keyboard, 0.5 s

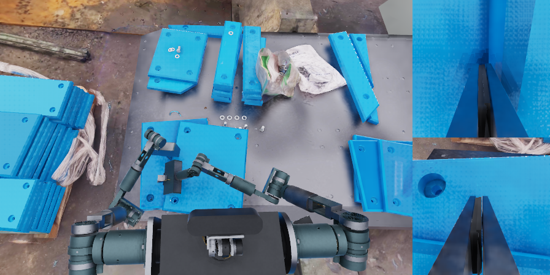R -219 1242 244, -63 78 1, 0 -1 100, 0. L -185 1296 385, 20 98 -7, 97 -21 -14, 0. Camera 1396, 0 93 36, 100 -1 0

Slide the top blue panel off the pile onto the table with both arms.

R> a1 f6 L> f3 w17 j1
